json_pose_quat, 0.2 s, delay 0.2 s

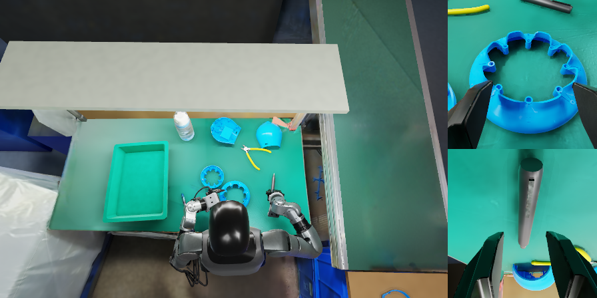R 211 -208 37, 49 -9 -87, 19 98 1, 34. L 182 18 41, 27 -88 -40, -96 -29 1, 70. Camera 30 23 1143, 34 0 -94, -3 -100 -1
{"right": {"position": [0.211, -0.208, 0.037], "rotation": [0.258, 0.093, 0.961, -0.021], "gripper": 0.034}, "left": {"position": [0.182, 0.018, 0.041], "rotation": [0.327, 0.675, -0.496, 0.438], "gripper": 0.070}}

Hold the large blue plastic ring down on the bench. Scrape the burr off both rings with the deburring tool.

{"right": {"position": [0.247, -0.213, 0.014], "rotation": [0.252, 0.094, 0.963, -0.019], "gripper": 0.026}, "left": {"position": [0.184, 0.018, 0.023], "rotation": [0.325, 0.674, -0.498, 0.439], "gripper": 0.068}}
